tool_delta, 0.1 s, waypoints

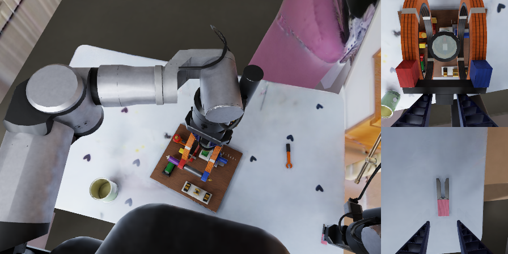R 451 871 -48, 0 100 0, 95 0 -32, 38. L 41 661 219, -2 100 -1, 89 1 -46, 34. Camera 915, 0 93 37, 100 0 0

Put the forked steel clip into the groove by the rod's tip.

R501499514501499500500 L500500485499502500501
